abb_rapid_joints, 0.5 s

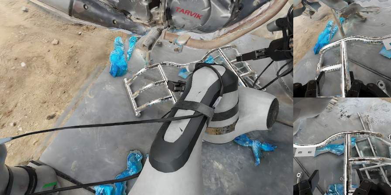R joints -18 -1 12 -137 54 148 -74, 576 -379 206, 42 39 -82, 46 -87 -18, 72. L joints 64 -65 -109 -92 -10 113 -66, 435 -101 170, 58 52 -63, 36 -85 -38, 50. Camera 76 -34 697, 47 6 -88, 13 -99 0
T_ROB_R: MoveAbsJ [-17.6,-1.1,12.5,-136.6,53.9,147.8,-74.4], vmax, fine, tool0;
T_ROB_R: g_MoveTo 72.0;
T_ROB_L: MoveAbsJ [64.4,-65.3,-109.4,-92.4,-10.4,113.2,-66.2], vmax, fine, tool0;
T_ROB_L: g_MoveTo 50.3;

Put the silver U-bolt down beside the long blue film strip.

T_ROB_R: MoveAbsJ [-19.4,-17.1,10.7,-150.5,51.5,142.3,-72.8], vmax, fine, tool0;
T_ROB_R: g_MoveTo 89.3;
T_ROB_L: MoveAbsJ [52.7,-55.3,-106.5,-110.6,-11.9,127.0,-58.0], vmax, fine, tool0;
T_ROB_L: g_MoveTo 50.5;
